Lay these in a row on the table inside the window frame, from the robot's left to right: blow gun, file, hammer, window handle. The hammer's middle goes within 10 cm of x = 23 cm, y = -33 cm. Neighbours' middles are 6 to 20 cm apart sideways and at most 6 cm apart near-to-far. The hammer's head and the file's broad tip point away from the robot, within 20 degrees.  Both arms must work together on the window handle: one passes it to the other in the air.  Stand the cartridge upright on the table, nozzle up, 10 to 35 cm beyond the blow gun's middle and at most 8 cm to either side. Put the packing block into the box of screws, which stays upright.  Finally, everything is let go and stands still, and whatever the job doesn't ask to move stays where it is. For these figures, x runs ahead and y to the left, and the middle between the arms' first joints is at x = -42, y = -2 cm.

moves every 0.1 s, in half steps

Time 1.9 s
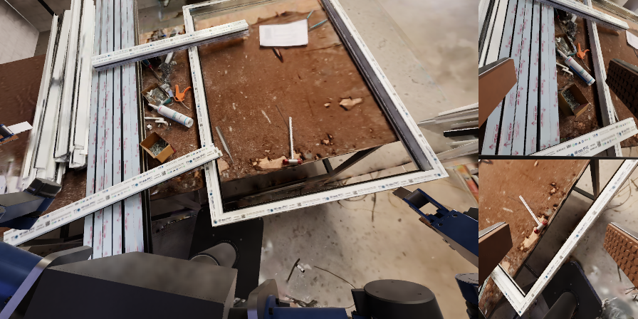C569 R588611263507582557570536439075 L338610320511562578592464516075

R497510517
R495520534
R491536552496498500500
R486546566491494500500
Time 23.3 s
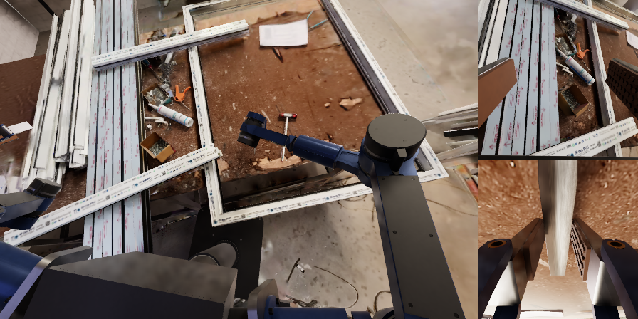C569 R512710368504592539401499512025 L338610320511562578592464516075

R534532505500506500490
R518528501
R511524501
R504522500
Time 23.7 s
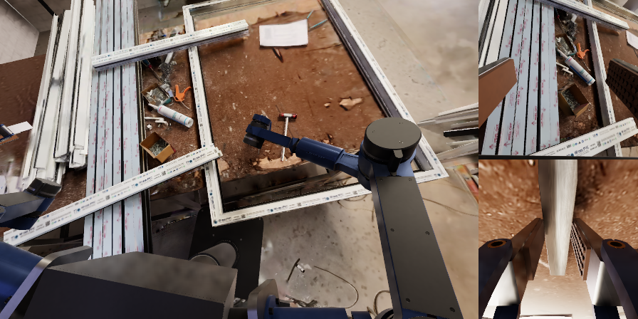C569 R518715369505592540401499514025 L338610320511562578592464516075

R501522498
R498512499500500500521
R500504500500500500521
R500500500500500500518
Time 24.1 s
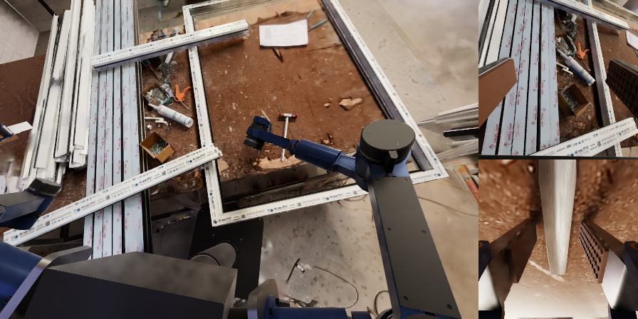C569 R518718369505592539401499514041 L338610320511562578592464516075

R500500500500500500505
hold
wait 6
R499480493 L500510516
R499462490 L500518532
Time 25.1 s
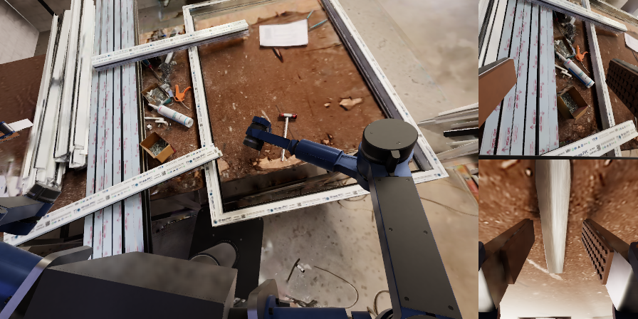C569 R516716368504592539401499513043 L338611323512561579592463515075

R505452487500480491500 L499532538496496500500
R509452480497460485500 L498536540494492499500
R513458480497442477505 L500552541488486498500
R514462483497428473505 L502556545486480497500
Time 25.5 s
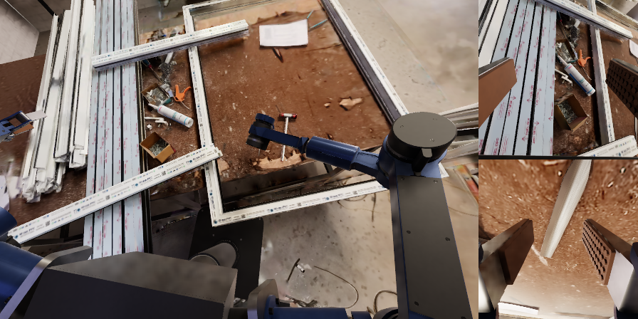C569 R518707364503592539403513477045 L339617334507563578589460524075

R513468480495424472505 L509568546483476497500
R515470481496426470500 L516572553483474497500
R513472480498426471500 L524576552481472496494
R511472481497424473500 L530574549482472495494
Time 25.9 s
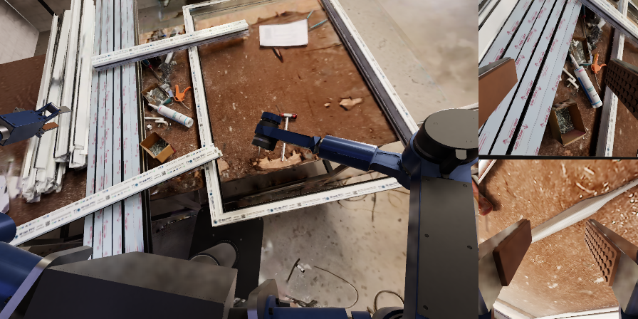C569 R521700359501593538438530428048 L342631345494571570578459548072

R514474483497424473500 L537580553482468495493
R514474483498424474500 L541588555479462493500
R513476480498426474500 L549596557477460492495
R513476480501424473500 L548600561476454489500
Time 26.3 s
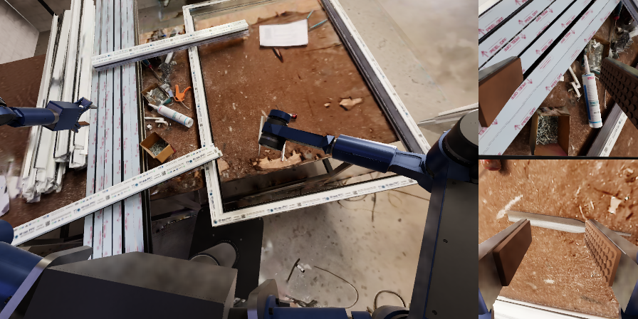C569 R524695355498593536497536407048 L349649358480581555553462576065

R512476482501424473500 L548602559476454489493
R515478481501424473500 L544604557477454487500
R512478482500424475500 L542604556477454487494
R513476480500424475500 L541604555477452487500
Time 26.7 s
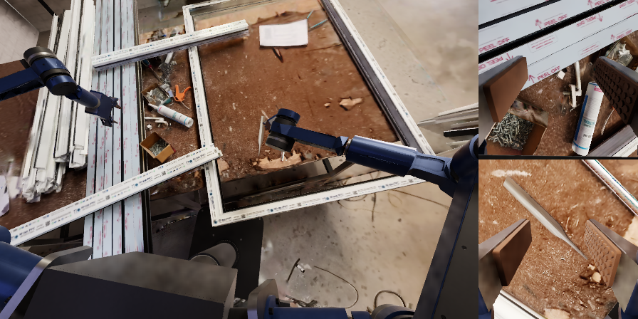C569 R526691351495594535557531424048 L357670371473591532518473594058

R513476480502426476500 L535604556477454487495
R513476480505424475500 L535606552479458488500
R514476478505424475500 L529596543483464490495
R515474477504424477500 L525588537486470492500
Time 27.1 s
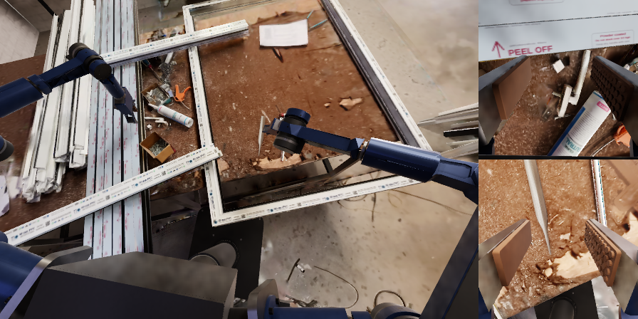C569 R529686346492594533595517473048 L363691381474596510487486598052

R515472477504424477500 L517578530490478494500
R515472477505428478500 L512570520491484495500
R515472477505442482500 L503554511497492498500
R518472476503456486500 L499538502
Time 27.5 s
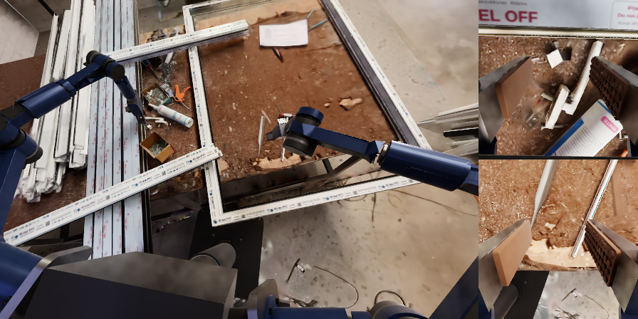C569 R532680341490594532597503523048 L364704385476597504477491597051

R515474477502476492500 L497518501
R513474480 L498506499
R509486489
R503496499
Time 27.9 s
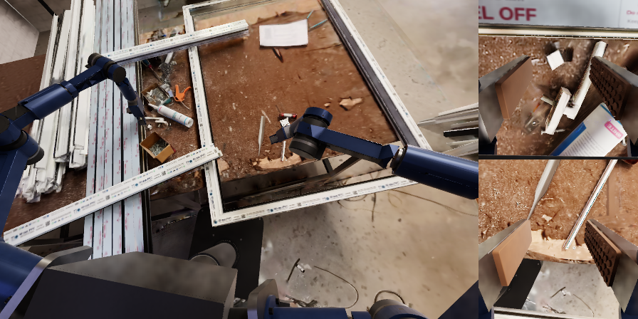C569 R534676337490594532596501529048 L364706385476597503477491597051

hold
hold
L500516496500498500495
L500530491501498498495
L500534491501500498495
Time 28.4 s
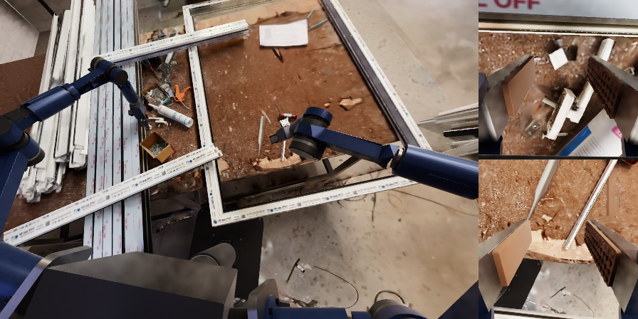C569 R534676337489594532596501529048 L365710384477597504477491597047

L496532495
L495530497
L496528500
L496524500
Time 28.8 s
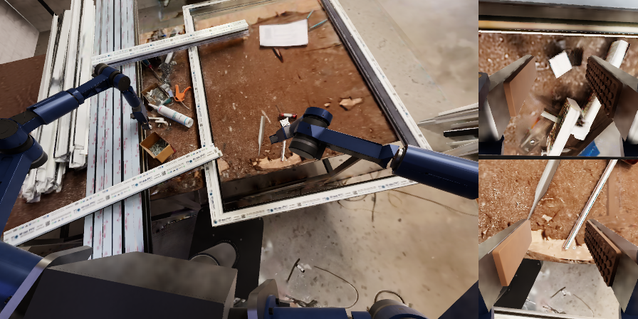C569 R534676337489594532596501529048 L363715384477597504477490597046

L496522500
L497512501500500500460
L500504500500500500460
L500500500500500500467
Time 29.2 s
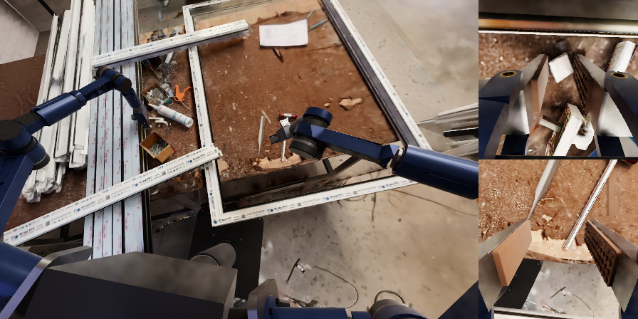C569 R534676337489594532596501529048 L363718384477597504477490597023

L501500498500500500478
L501500498500500500478
L500500500500500500478
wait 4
L504480497
L507462495
L513446489
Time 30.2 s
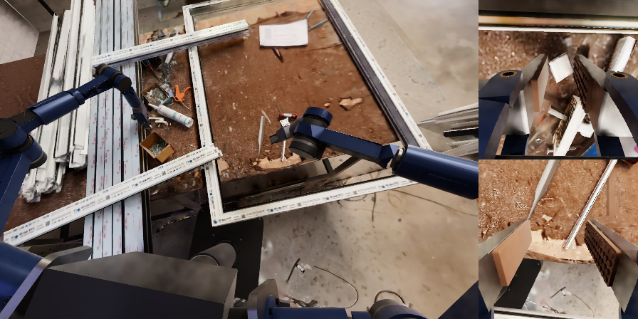C569 R534676337489594532596501529048 L365713382477597504477491597023

L515436481
L519428474500488496490
L523426467500478491490
L526426462501474489490
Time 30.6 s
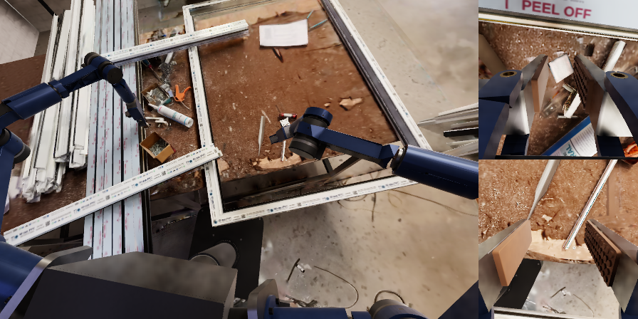C569 R534676337489594532596501529048 L370699376481598501466492594023

L526428457502472488490
L531438449502470488490
L533446445502468488490
L543458428503466486490
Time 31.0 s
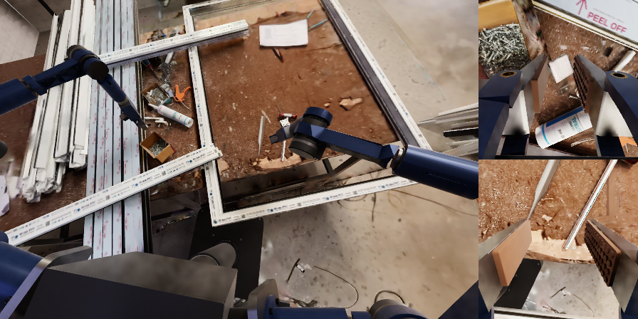C569 R534676337489594532596501529048 L377686364490600500443495582023

L548472414503464486490
L543498419501470487490
L535520428501474489490
L519530458500486496490
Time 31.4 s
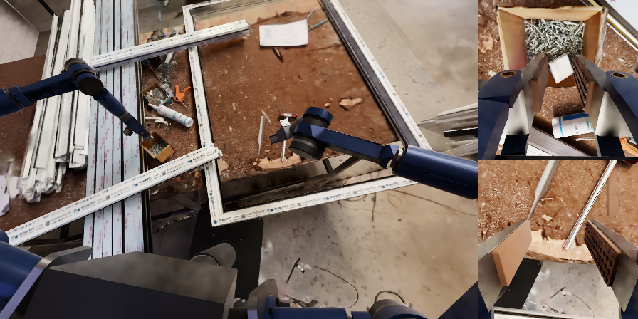C569 R534676337489594532596501529048 L386687348499600500426499568023

L507532479499496497490
L502518492
L499504497
hold
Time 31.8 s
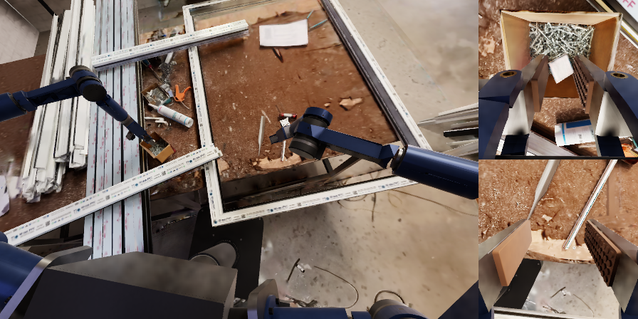C569 R534676337489594532596501529048 L387690346500600500425500566023

hold
L503516502
L506532501
L504550497
L503558499
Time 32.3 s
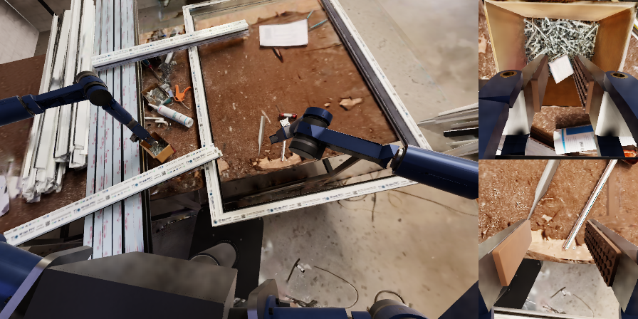C569 R534676337489594532596501529048 L387697347500600500425500566023

L501554498
L499546497
L499536497
L499526497
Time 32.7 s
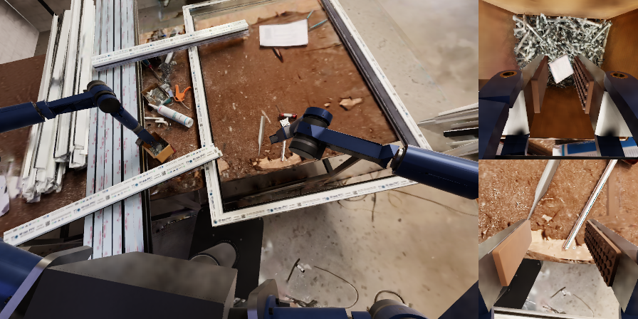C569 R534676337489594532596501529048 L387706347500600500425500566023

L501512498500500500514
L500504500500500500508
L500500500500500500507
hold
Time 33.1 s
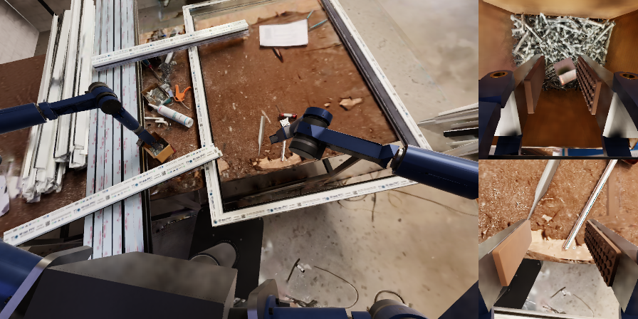C569 R534676337489594532596501529048 L387707347500600500425500566029

hold
hold
hold
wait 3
L500480500
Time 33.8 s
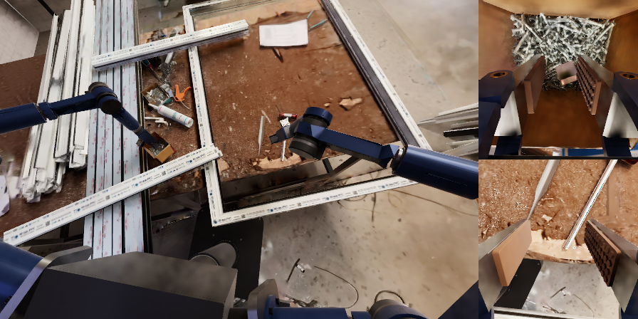C569 R534676337489594532596501529048 L387707346500600500425500566029

L500460500
L501446503
L499436506
L497430521503486499507
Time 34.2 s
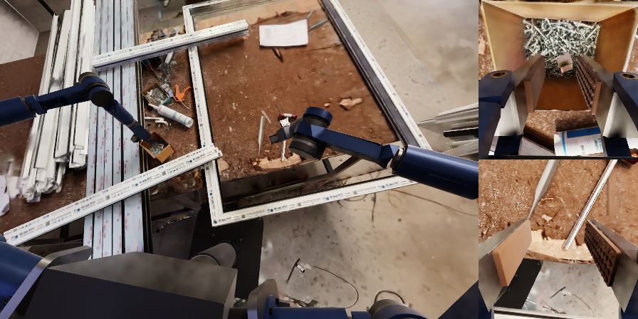C569 R534676337489594532596501529048 L387695347500600500424500565030

L492426535504474497507
L485448556507448495519
L481472572510424494515
L479492571508420493510
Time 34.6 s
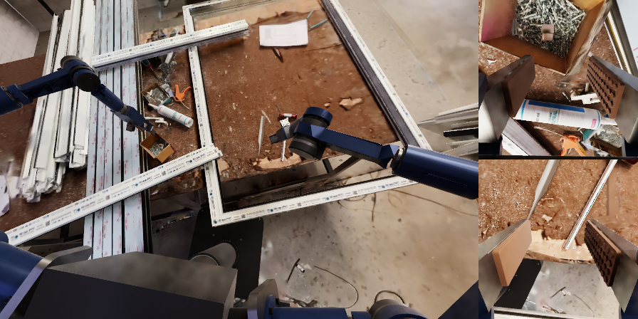C569 R534676337489594532596501529048 L384686359502600506403501525047

L480500569508420493500
L477508563510420494500
L476512560510420494500
L472516555508420493500
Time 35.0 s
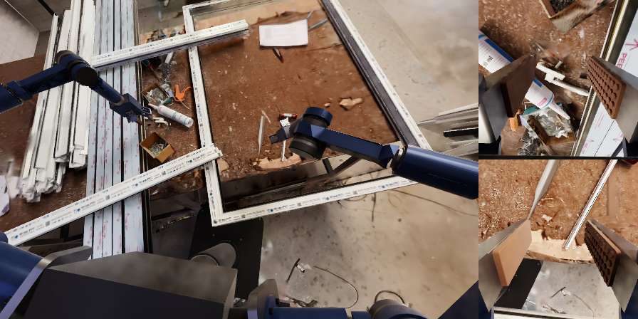C569 R534676337489594532596501529048 L378687373501599515407506463048

L471520552508420493500
L467526550510420494500
L467530550510420494500
L466534549508422493500
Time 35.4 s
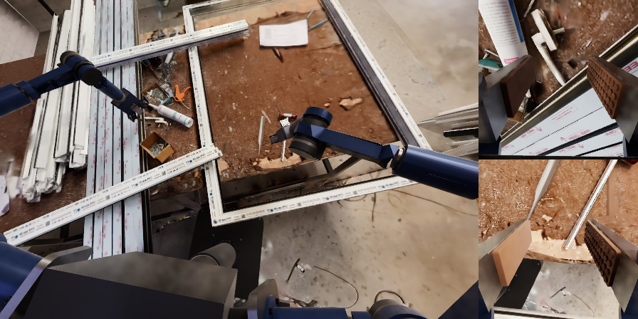C569 R534676337489594532596501529048 L371692385494598521448515416048

L463538550508422493500
L470544541507438495500
L479550534506454497500
L488546521503476499500
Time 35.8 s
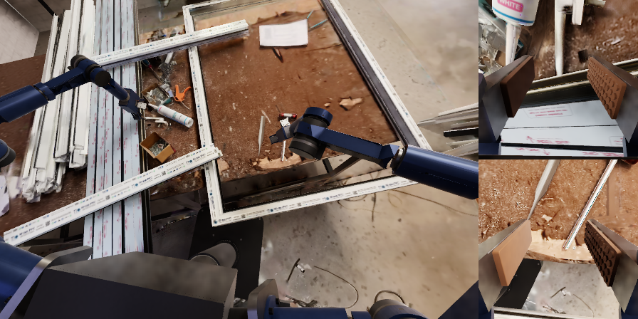C569 R534676337489594532596501529048 L365701393489597523488521403048

L497538510
L501518503
L500506500
hold
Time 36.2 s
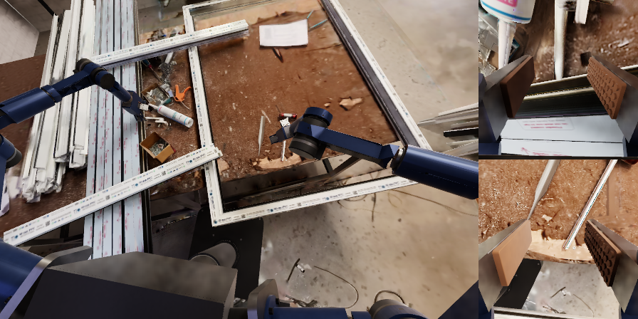C569 R534676337489594532596501529048 L365705394488597522489521403048

hold
L508514502498504499488
L516530504498508499488
L514534503500506500487
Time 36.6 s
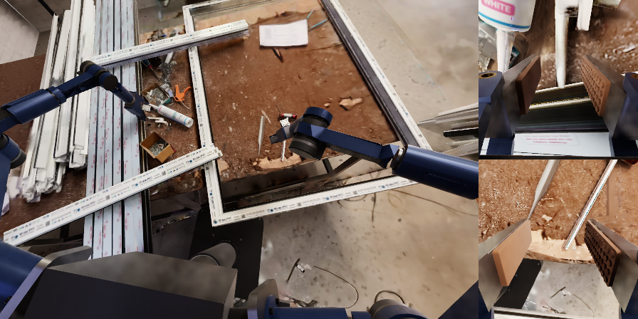C569 R534676337489594532596501529048 L367709395489597523485521403036

L509532505
L503532506
L502532505
L500526504
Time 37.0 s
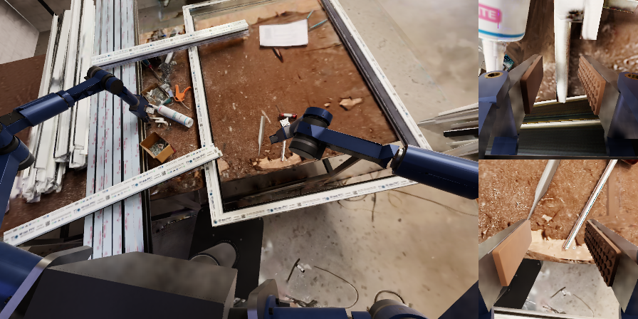C569 R534676337489594532596501529048 L367715396489597523485521403033

L501520503
L500512500500500500468
L500504500500502500468
L500500500500500500480
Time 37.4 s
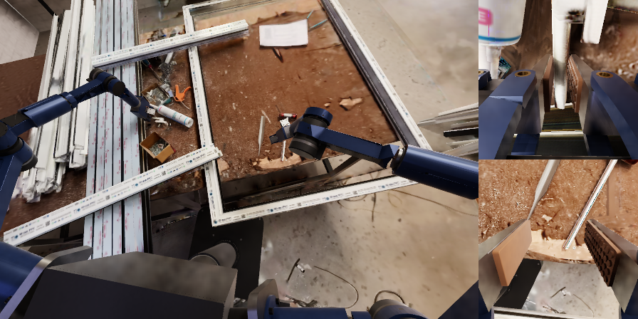C569 R534676337489594532596501529048 L367717397489597523484521404012

L500502500500500500489
L500502500500500500489
L500500500500500500489
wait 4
L508484498
L518470496
L532466492
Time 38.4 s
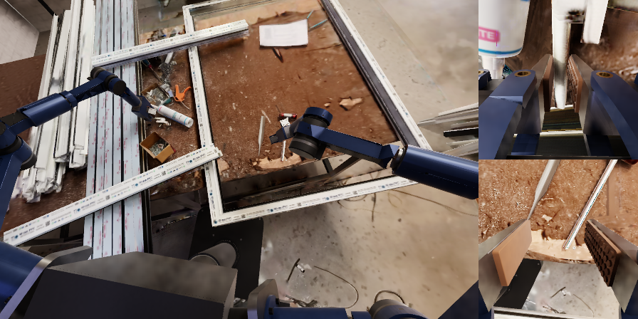C569 R534676337489594532596501529048 L371714395489597522484520403012

L540464490
L544464488503504499490
L546468487504506497490
R482488499 L553466484504506497490
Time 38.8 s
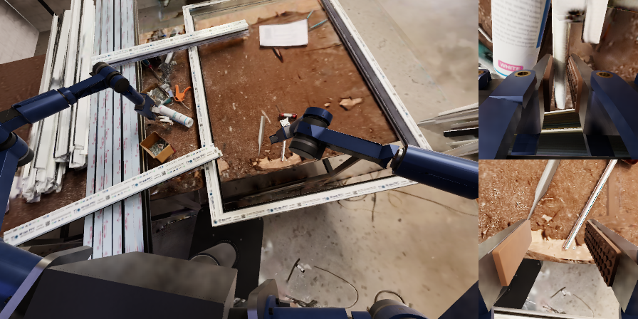C569 R534675337490594532596500529048 L380707392491597524482522404012

R466474499 L558468482503506499490
R453466502498522508500 L571464480505508498490
R449464501496546516500 L580462476506508497490
R451466502495562522500 L592460471506510497490
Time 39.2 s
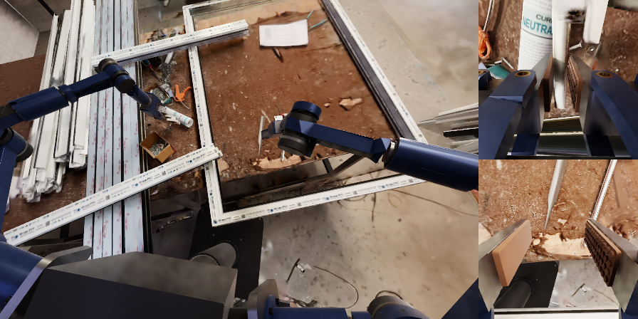C569 R525669337490594532599509504048 L395700388494596528478526406012

R453468502493574526500 L602458470508512498490
R458472502493578528500 L607460468508514498490
R459474500493578528500 L609462469508514498490
R462474499492578527500 L613464469508514498490
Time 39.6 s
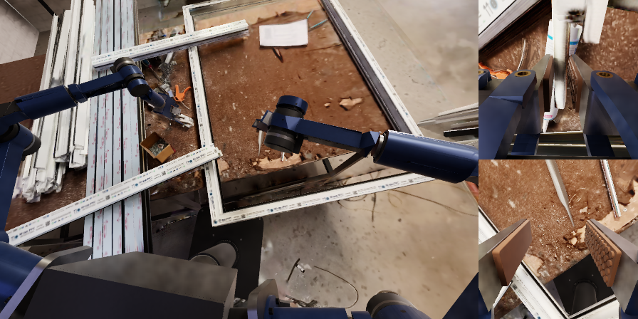C569 R516663337490594533579527445048 L417692381498594534470532410012

R461474501493578528500 L616466468509514496490
R460478503494578527500 L619468468507514495490
R460480503493578526500 L619468468508514498490
R457482503493576528500 L614468467508512498490
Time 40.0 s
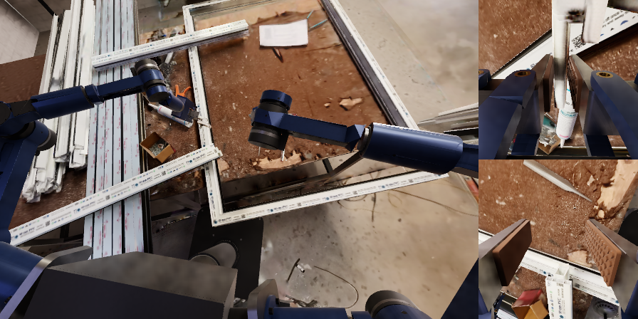C569 R508659338491594533525535410048 L442685375504592539462538416012

R454484504493578528500 L617466467507512495490
R453492506494576527500 L612470468506512497490
R449498510494576527500 L612470468508512498490
R452510512495562522500 L596474471506510497490
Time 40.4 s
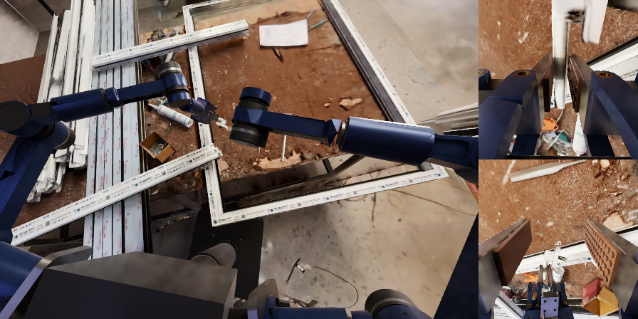C569 R498657339491594534463529412048 L465679368510589544456543421012

R454518513496550519500 L578476475504506497490
R470526513499526511500 L554484485503504499490
R484532512 L539490487
R494518506 L517496494
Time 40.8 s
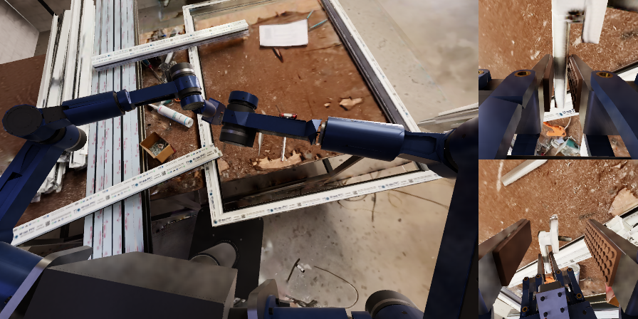C569 R493662342491593535447525419048 L475676366511589545455545423012

R498506499 L506498497
hold
hold
R496514511501500498496
R492528523
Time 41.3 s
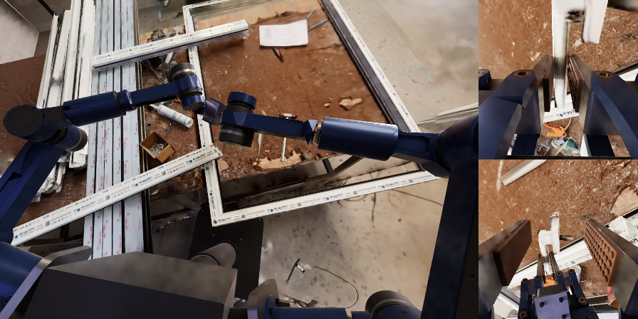C569 R492664344492593535447526419046 L476676365512588545455545423012

R490538522498498499493
R490542522498498499495
R492542518
R495538513
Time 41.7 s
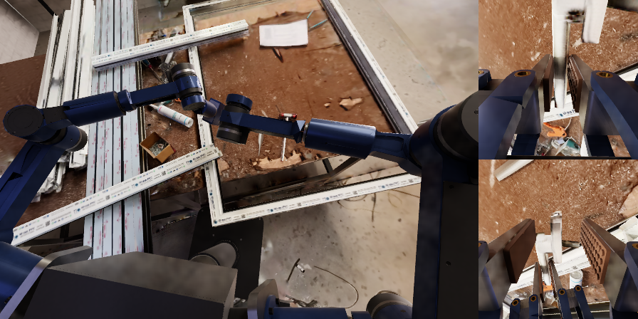C569 R491672349492594535448526419041 L476676366511588545455545423012

R498530508500498500492
R497522505500500500492
R499512502500500500462
R500504500500500500468
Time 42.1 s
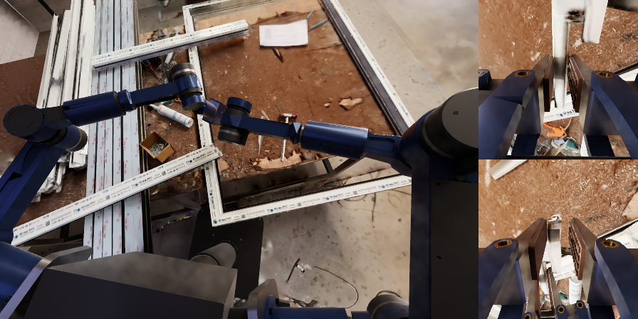C569 R490675350492593535449526418016 L476676365511589545455545423012

R500500500500500500480
R500500500499500502490
R500500500499500502490
R500500500500500500490
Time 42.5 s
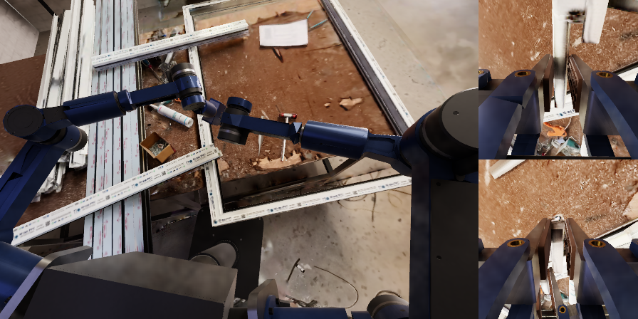C569 R490675350492593535449526418011 L476676365511589545454545423012

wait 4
L500500500500500500524
L500500500500500500524
L500500500500502500520
L500500500500502500505
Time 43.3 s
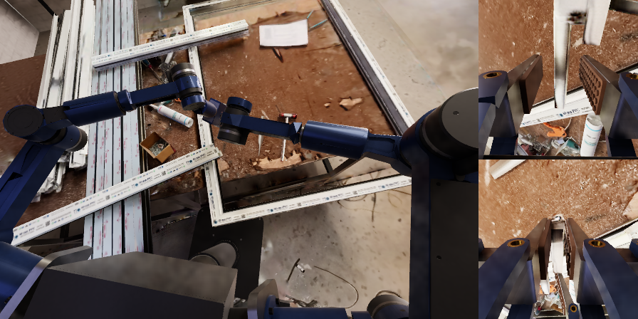C569 R490675350492593535448526418011 L476675365512588545455545423033

hold
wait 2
R515500490 L498484492
R530502483 L495468484
R551506483500504500490 L485454485
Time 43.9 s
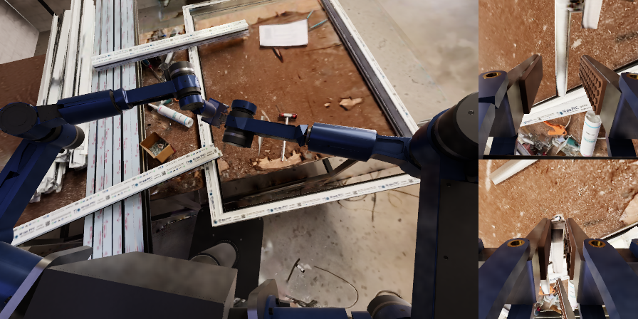C569 R494676347491594534448525418011 L476671363512589545454545424034

R561508481499506502490 L478448486
R582518484498520503490 L476462498
R603526488496534507490 L476478507
R614532493495540509490 L484490505
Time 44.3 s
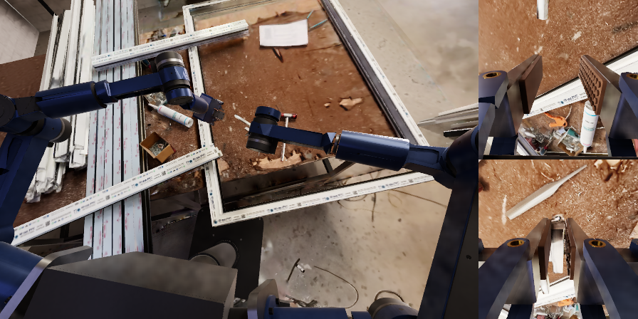C569 R512680344494594534433521429011 L471664362512588545454545424034

R618534494495546509490 L496498503
R619536495494550510490
R620536498494550510490
R621538501494552510490
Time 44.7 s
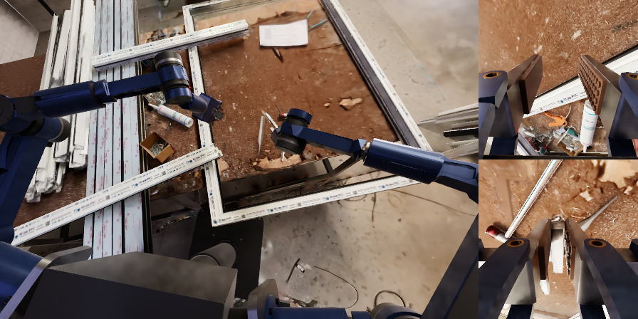C569 R536688344498595531410512458011 L471664362512588545454545424034

R618542502496552511490
R615550502494552510490
R615556500494550510490
R604558498495544509490
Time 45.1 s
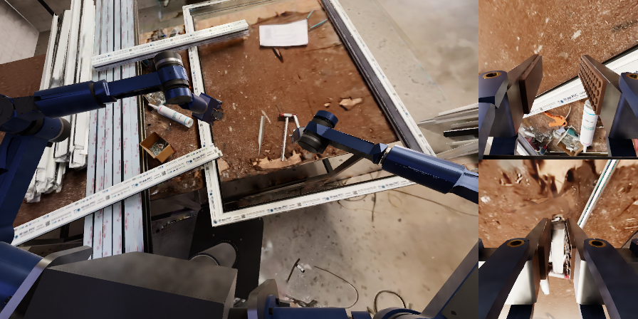C569 R559698344501596528400503493011 L471664362512588545454545424034

R595562498496540507490
R572556499497530505490
R555546496498518503490
R536534497498510503490
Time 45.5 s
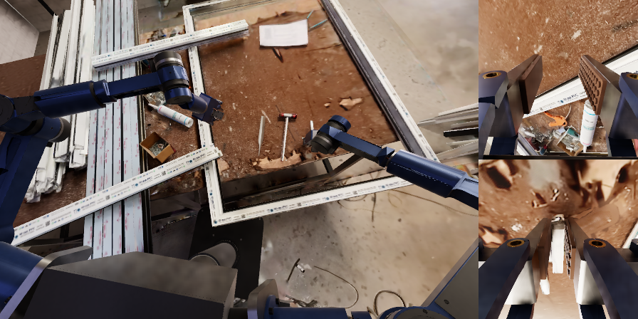C569 R573709344503597525401499512011 L471664362512588545454545424034

R522526498
R513522501
R508520498
R505520498
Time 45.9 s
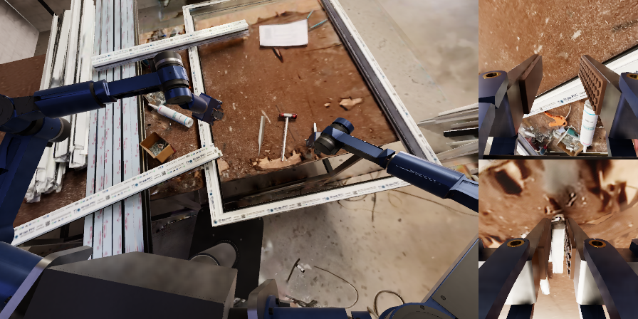C569 R576713344503597525401499514011 L471664362512588545454545424034

R503520499
R500512500500500500530
R498504499500500500530
R500500500500500500525
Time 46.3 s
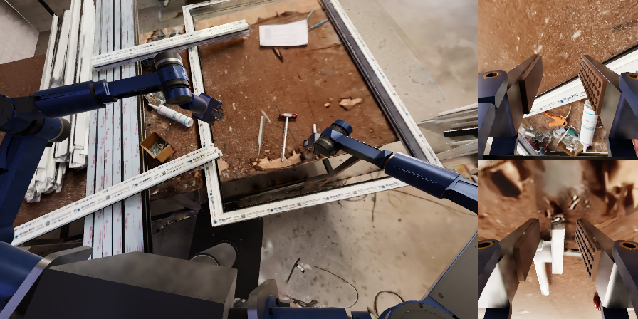C569 R577715344503597525401499514036 L471664362512588545454545424034

R500500500500500500507
hold
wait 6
R499482497 L483506511
R501464494 L468514521
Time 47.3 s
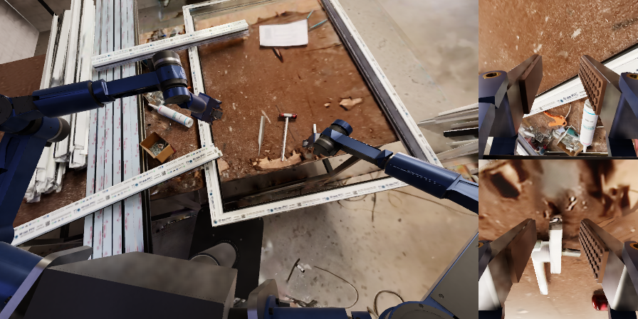C569 R576714344502597525401499514039 L469665363512589545454545424034

R504440484500500500510 L443524537501500503500
R507424474501500498510 L427532549501502503500
R510412462501500498517 L410538560501506503505
R511406451500500500512 L399542565502508505505
